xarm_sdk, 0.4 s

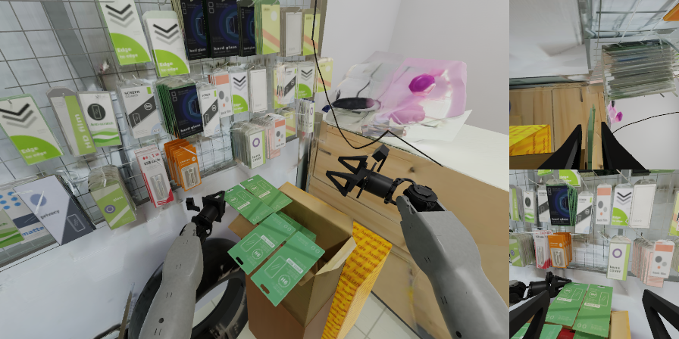R 711 -174 1383, 59 79 14, 80 -60 0, 89. L 846 190 1180, 94 -35 2, -3 -2 100, 18. Base. Camera 151 59 1737, 84 1 -54, -1 -100 -2
right.set_servo_cartesian([711.1, -173.8, 1383.0, 2.0, -82.1, -128.7])
right.set_gripper_position(842)
left.set_servo_cartesian([845.6, 190.2, 1180.2, 88.7, -1.6, 69.8])
left.set_gripper_position(173)
base.move(0.0, 0.0, 0.0)

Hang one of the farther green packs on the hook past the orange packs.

right.set_servo_cartesian([711.1, -174.1, 1383.0, 2.2, -82.2, -129.0])
right.set_gripper_position(836)
left.set_servo_cartesian([845.5, 191.4, 1180.3, 88.7, -1.6, 69.8])
left.set_gripper_position(0)
